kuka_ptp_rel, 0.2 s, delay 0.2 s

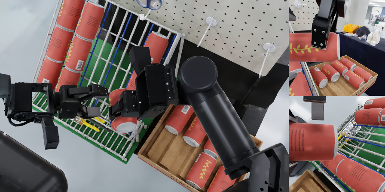R joints -71 -24 77 -81 -154 72 -62, 366 18 318, -17 33 -93, 58 -72 -37, 64. L joints -54 76 -95 -139 -22 17 1, 367 87 325, 58 -72 -38, -38 17 -91, 85. Camera 140 -177 1111, 35 21 -91, 51 -86 0

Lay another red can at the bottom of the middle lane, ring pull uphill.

R: GRIP(23.7)
L: PTP_REL {A1 0.10, A2 -3.18, A3 0.30, A4 2.12, A5 0.18, A6 1.00, A7 -0.42}
L: GRIP(87.7)
